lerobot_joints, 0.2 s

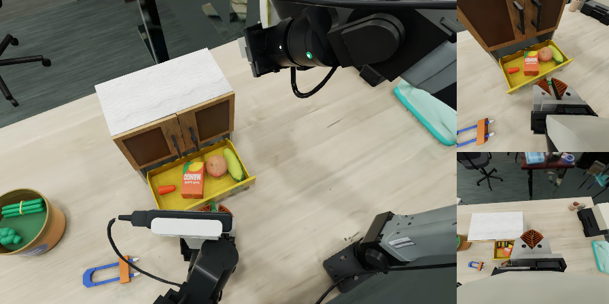R joints 24 82 95 -59 21 20, 372 -154 326, 74 -5 -67, -7 -100 0, 0. L joints -59 76 13 27 -22 -17, 226 10 48, 71 -44 -55, -52 -85 1, 14. Camera 66 58 659, 41 -21 -89, -46 -89 0
{"right_j1.pos": 24.2, "right_j2.pos": 81.6, "right_j3.pos": 95.4, "right_j4.pos": -59.4, "right_j5.pos": 20.9, "right_j6.pos": 20.0, "right_grip.pos": 0, "left_j1.pos": -58.9, "left_j2.pos": 76.4, "left_j3.pos": 13.4, "left_j4.pos": 26.7, "left_j5.pos": -21.9, "left_j6.pos": -16.8, "left_grip.pos": 13}

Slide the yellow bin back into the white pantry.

{"right_j1.pos": 24.2, "right_j2.pos": 81.6, "right_j3.pos": 95.4, "right_j4.pos": -59.4, "right_j5.pos": 20.9, "right_j6.pos": 20.0, "right_grip.pos": 0, "left_j1.pos": -55.7, "left_j2.pos": 80.0, "left_j3.pos": 14.6, "left_j4.pos": 27.9, "left_j5.pos": -17.9, "left_j6.pos": -14.1, "left_grip.pos": 0}
